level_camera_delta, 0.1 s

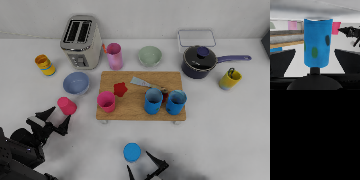R 5 721 69, -56 11 82, -83 2 -56, 87. L -355 742 280, 44 16 88, -89 1 45, 87. Camera 789, -1 88 47, 100 1 0

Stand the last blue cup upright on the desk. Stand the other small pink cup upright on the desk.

R482502519500498501501 L509501526501498500501
